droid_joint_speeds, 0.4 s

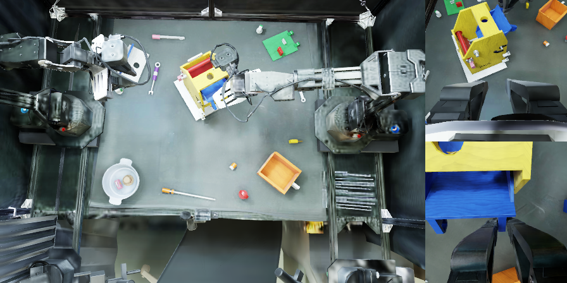R joints -1 2 10 -14 70 63, 48 -75 184, 23 13 -96, 53 -85 1, 8. L joints 5 -41 27 3 62 -4, 38 196 322, 9 -63 -77, -99 -13 -1, 21. Camera -267 -11 1064, 19 0 -98, 2 -100 1

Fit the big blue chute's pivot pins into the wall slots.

[-0.21, 0.17, -0.31, 0.33, 0.31, -0.31, 1.00, 0.00, 0.00, 0.00, 0.00, 0.00, 0.00, 0.68]
